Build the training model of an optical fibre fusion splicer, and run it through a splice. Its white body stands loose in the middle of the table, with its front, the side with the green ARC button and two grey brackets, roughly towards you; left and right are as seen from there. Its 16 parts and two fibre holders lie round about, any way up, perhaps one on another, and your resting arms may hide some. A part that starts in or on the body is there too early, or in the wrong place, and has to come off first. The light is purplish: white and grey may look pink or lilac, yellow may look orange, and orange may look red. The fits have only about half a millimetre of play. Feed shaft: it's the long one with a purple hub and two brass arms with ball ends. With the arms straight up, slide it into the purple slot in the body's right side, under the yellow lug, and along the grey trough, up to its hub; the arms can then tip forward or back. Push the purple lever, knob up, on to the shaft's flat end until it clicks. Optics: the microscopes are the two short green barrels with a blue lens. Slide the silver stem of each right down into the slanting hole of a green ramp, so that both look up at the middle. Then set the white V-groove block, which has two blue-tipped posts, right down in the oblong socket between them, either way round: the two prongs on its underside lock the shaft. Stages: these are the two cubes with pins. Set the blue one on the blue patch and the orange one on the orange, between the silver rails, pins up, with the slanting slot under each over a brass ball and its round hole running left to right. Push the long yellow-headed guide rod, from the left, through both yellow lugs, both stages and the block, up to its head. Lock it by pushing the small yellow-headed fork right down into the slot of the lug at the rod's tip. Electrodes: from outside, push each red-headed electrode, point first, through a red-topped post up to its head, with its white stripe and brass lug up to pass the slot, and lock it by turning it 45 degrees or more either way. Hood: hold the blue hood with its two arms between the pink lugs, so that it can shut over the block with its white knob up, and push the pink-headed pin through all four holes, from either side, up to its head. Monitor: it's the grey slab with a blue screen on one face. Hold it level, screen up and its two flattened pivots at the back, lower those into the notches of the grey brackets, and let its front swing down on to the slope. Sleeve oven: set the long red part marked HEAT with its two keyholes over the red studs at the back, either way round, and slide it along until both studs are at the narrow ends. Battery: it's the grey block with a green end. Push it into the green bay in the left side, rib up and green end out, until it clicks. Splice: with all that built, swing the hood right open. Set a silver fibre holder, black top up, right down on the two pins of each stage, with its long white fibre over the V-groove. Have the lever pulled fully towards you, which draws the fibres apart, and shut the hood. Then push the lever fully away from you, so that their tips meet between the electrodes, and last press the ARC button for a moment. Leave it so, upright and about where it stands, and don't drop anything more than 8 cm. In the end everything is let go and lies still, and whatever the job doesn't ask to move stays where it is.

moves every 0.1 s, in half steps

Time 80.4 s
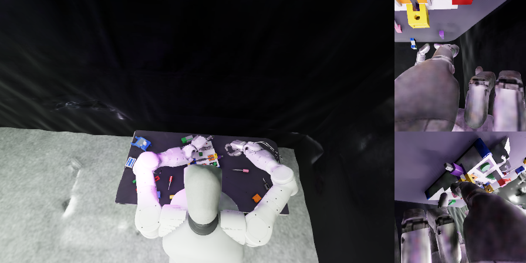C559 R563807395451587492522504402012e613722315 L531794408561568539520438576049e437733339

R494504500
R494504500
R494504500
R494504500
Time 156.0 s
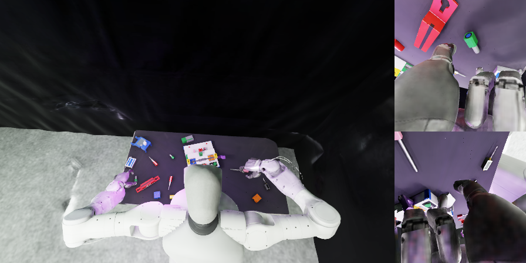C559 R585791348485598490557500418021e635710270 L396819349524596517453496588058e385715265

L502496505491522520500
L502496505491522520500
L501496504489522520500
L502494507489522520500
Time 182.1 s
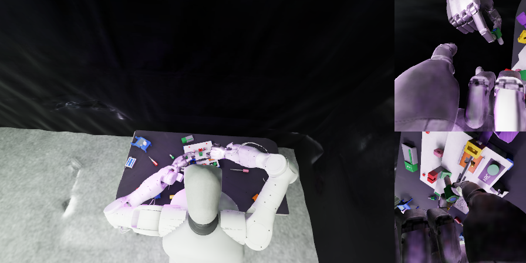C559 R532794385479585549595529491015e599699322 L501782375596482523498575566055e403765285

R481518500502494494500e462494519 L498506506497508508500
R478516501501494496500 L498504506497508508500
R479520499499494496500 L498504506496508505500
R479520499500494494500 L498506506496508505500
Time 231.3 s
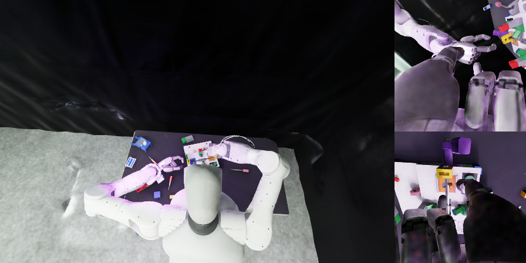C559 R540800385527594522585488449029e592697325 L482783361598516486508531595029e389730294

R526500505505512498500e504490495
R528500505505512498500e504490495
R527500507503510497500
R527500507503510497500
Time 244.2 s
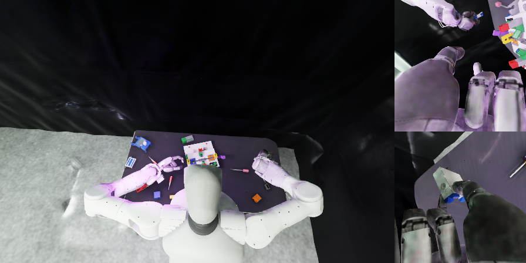C559 R634800376577564506508499400018e630712292 L482783361598516486508531595029e389730294

R481480506500500506500
R481480506498500506500
R481484506497500508500
R479484506499500508500
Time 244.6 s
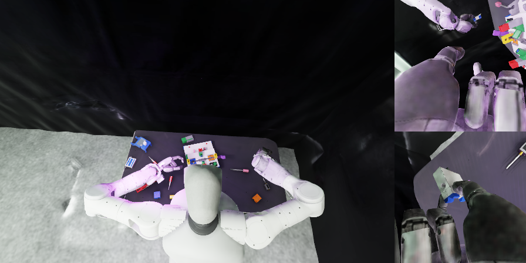C559 R630796377574567505508498400018e630711291 L482783361598516486508531595029e389730294

R477484505499500508500
R479486506499500508500
R477486505499500508500
R477486505499500508500
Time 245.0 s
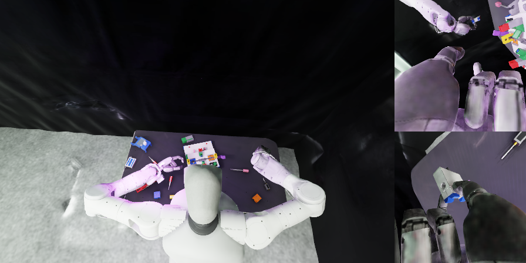C559 R625793378569572505509498400018e630709291 L482783361598516486508531595029e389730294

R477486505499500508500
R477486505499500508500
R479486506499500508500
R477488505499500508500
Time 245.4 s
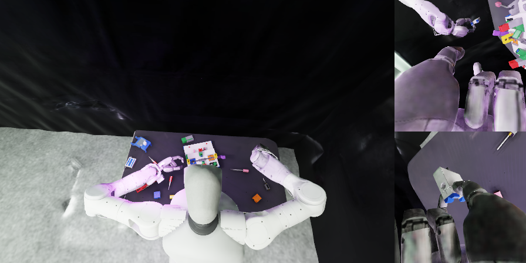C559 R620790379564576504508498400018e630709291 L482783361598516486508531595029e389730294

R475492506499500508500
R473492506497500508500
R473492506497498509500
R473492506499498510500
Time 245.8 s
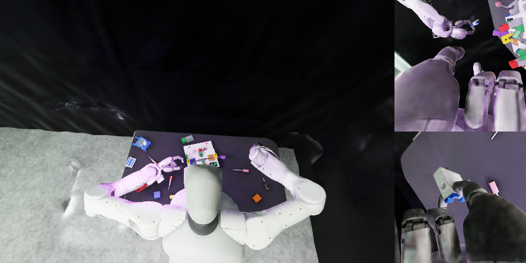C559 R614788380559580503509497400018e629708292 L482783361598516486508531595029e389730294

R473492506501500509500
R473490506499500508500
R477492505499500508500
R477494505499498508500
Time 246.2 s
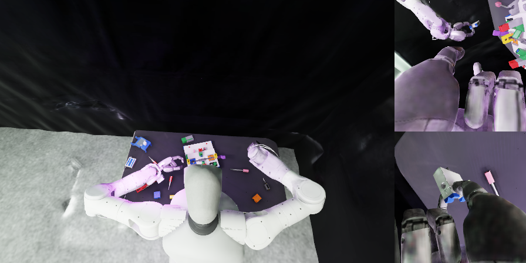C559 R610787381555584503509498400018e629707293 L482783361598516486508531595029e389730294

R473496504499498510500
R471496505499500510500
R471496505499500508500
R473494506499498508500
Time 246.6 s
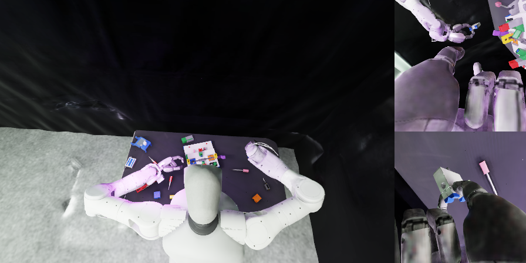C559 R603786382548588502510497401018e628707294 L482783361598516486508531595029e389730294

R473494504499498510500
R472496503499500510500
R475496504499500508500
R475496504499498508500
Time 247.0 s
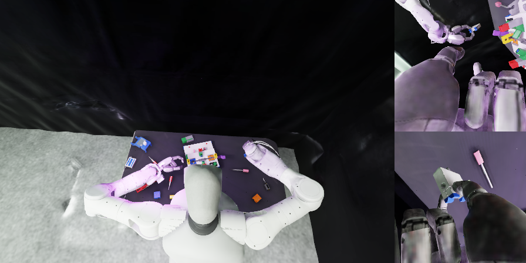C559 R598785383542591502511497401018e627707296 L482783361598516486508531595029e389730294

R473496506499498508500
R471498505499500510500
R472498503499500510500
R473498504499498508500
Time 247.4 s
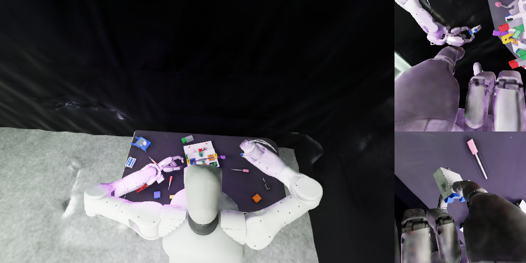C559 R592784383536593501511497401018e626707297 L482783361598516486508531595029e389730294

R471496505499498508500
R472496503499500510500
R473498504499500508500
R475500504499498508500
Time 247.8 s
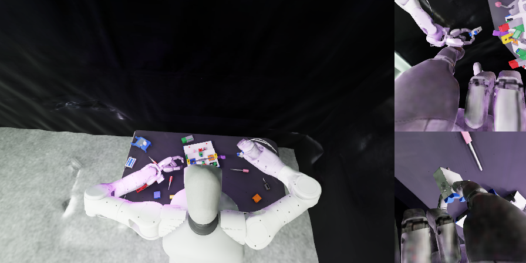C559 R586784384530595500512497401018e625707299 L482783361598516486508531595029e389730294

R473498504499498510500
R472498503499500510500
R470500502499500510500
R472500503499498508500
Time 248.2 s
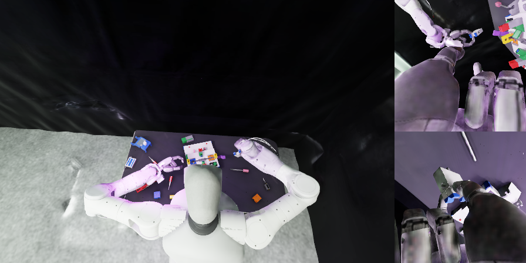C559 R580784384523597499513496401018e624708300 L482783361598516486508531595029e389730294

R473498504501498509500
R472498503501500511500
R474500502499500508500
R474500502499498508500e492494510
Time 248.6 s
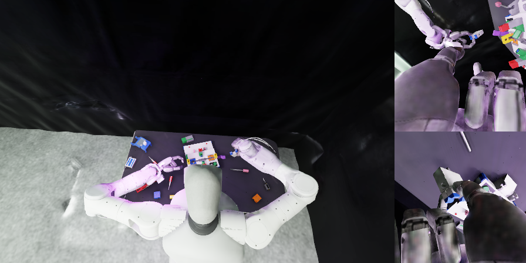C559 R575784385517598499514497401018e624708302 L482783361598516486508531595029e389730294

R472500503499498510500
R472500503499498510500
R472500501499498510500
R472500501499500510500
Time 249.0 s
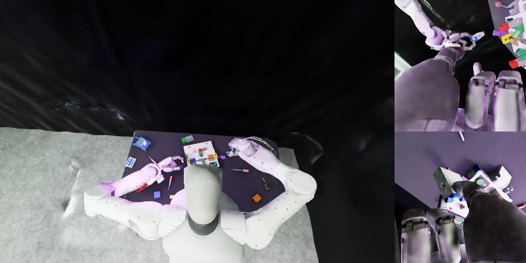C559 R568784385509600498515497401018e622708304 L482783361598516486508531595029e389730294

R470500502499500510500
R472500503499498508500
R474500502499498508500
R474502502499500510500
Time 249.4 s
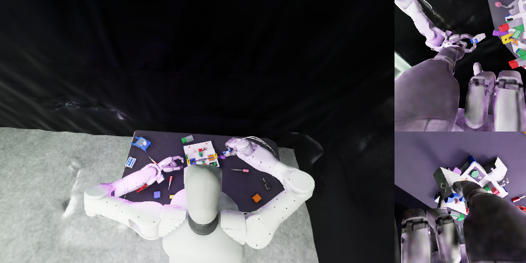C559 R562784385503600497516497401018e621708305 L482783361598516486508531595029e389730294

R472504501499500510500
R472504501499498510500
R472502501499498510500
R470502500499498510500
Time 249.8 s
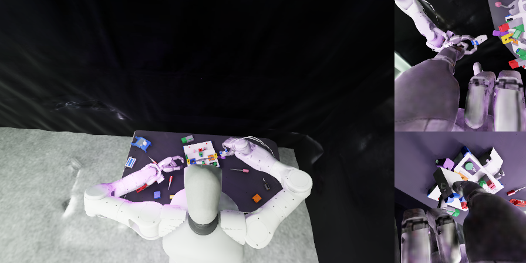C559 R557785386496600496516497401018e620710307 L482783361598516486508531595029e389730294

R470504500499498510500
R472504501499500510500
R475502500499500508500
R477504500501498509500
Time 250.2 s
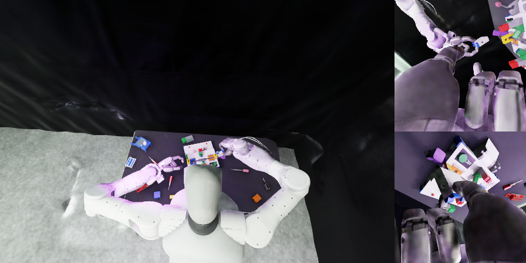C559 R551785386489599496517498402018e619711309 L482783361598516486508531595029e389730294

R474508502501498511500
R472508501499500510500
R472508501499498510500
R472508501499498510500
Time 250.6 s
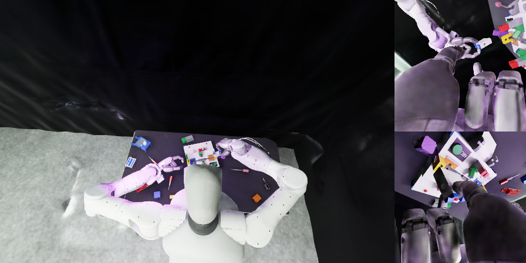C559 R546787386482598495518498402018e618713310 L482783361598516486508531595029e389730294

R473508499499500510500
R473508499499498510500
R477508500499498508500
R477510500499500508500
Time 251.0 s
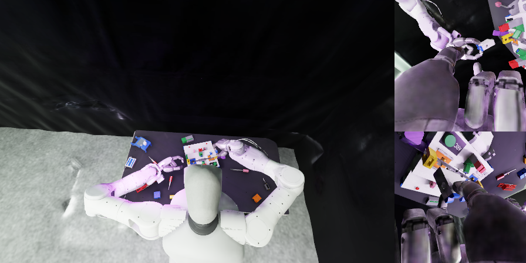C559 R540789386476597494519499402018e616715312 L482783361598516486508531595029e389730294

R477512500499500510500
R475512500499498510500
R475512500499498510500
R475512500499498510500
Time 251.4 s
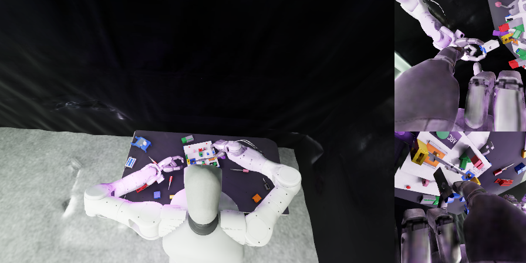C559 R535792386468594492520499402018e614718314 L482783361598516486508531595029e389730294

R475512500499500510500
R473512499499500510500
R477512499499498508500
R479514499499498508500
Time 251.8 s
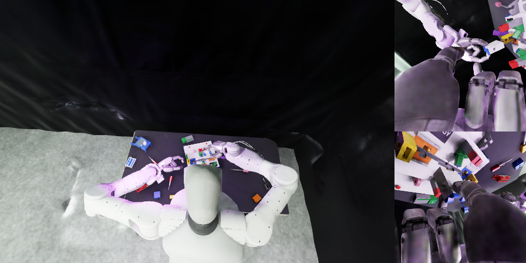C559 R530794385463592491521499402018e613721315 L482783361598516486508531595029e389730294

R479514499499500508500
R479512499499500508500
R483512501500498506500
R485512499500498506500
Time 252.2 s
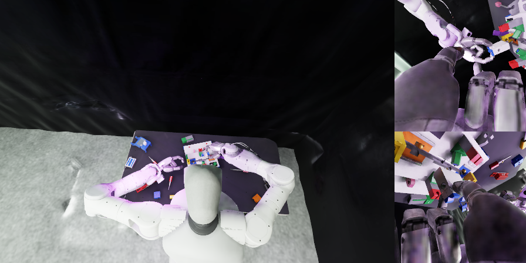C559 R526798385457590491521500402018e611724317 L482783361598516486508531595029e389730294

R485510499500500506500
R485508499500500506500
R487506500
R489506501501500504500
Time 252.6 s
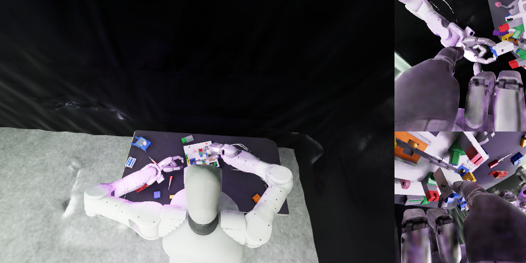C559 R524800385455589491521501402018e610726317 L482783361598516486508531595029e389730294

R489504501
R491504501499498504500
R495502502
R496504501
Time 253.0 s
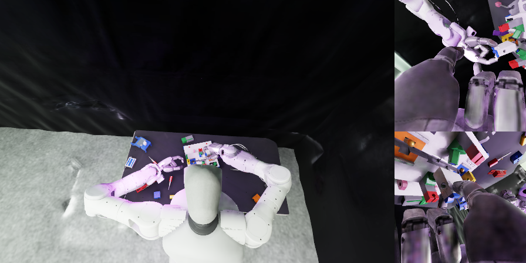C559 R522801385453588490522501402018e609727318 L482783361598516486508531595029e389730294

R496506499
R498506499
R499506502
R497506501
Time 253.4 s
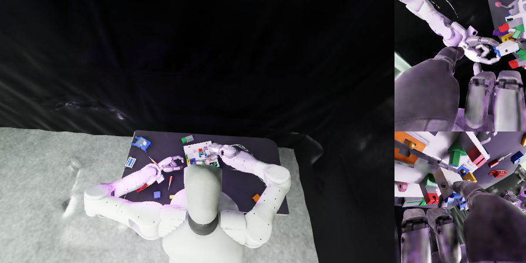C559 R522802385453587490522501402018e608728318 L482783361598516486508531595029e389730294

R498506499
R498506499
R498508499
R498508499
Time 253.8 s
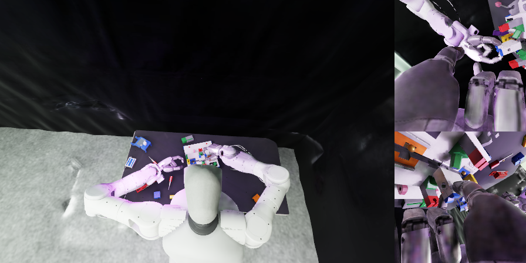C559 R522804385453587490522501402018e608729319 L482783361598516486508531595029e389730294

R499506502
R499506502
hold
hold
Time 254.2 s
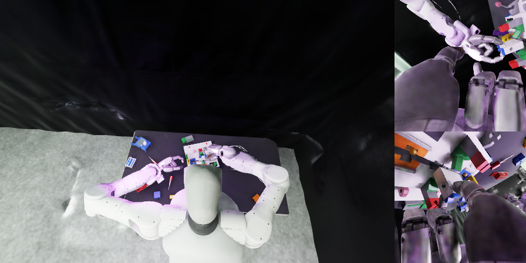C559 R522805385452587490522501402018e607729319 L482783361598516486508531595029e389730294

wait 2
R499500502501500503500
R499502502
R499504502
R499504502
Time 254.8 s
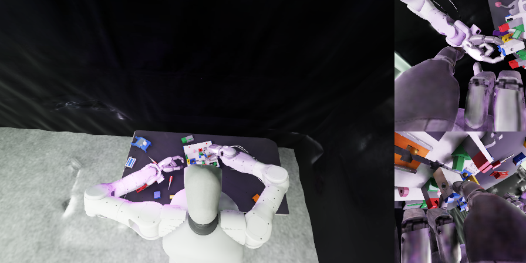C559 R522806386452587490522501402018e607730319 L482783361598516486508531595029e389730294

R500506500
R500508500
R500510500
R498508499
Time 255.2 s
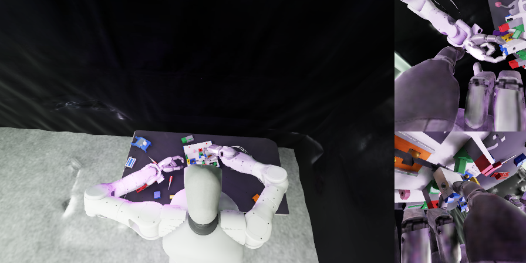C559 R522807386452587490522501402018e607731319 L482783361598516486508531595029e389730294

R498504499
R500504500
R500508500
R500508500
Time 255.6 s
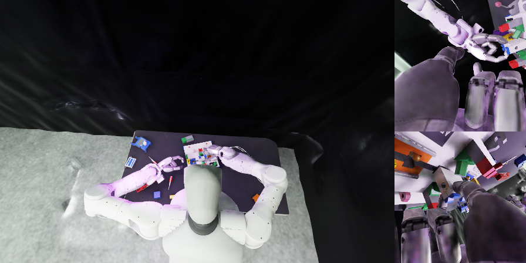C559 R522809386452587490522501402018e606731319 L482783361598516486508531595029e389730294

R501506498
R500506500
R500506500
R500506500
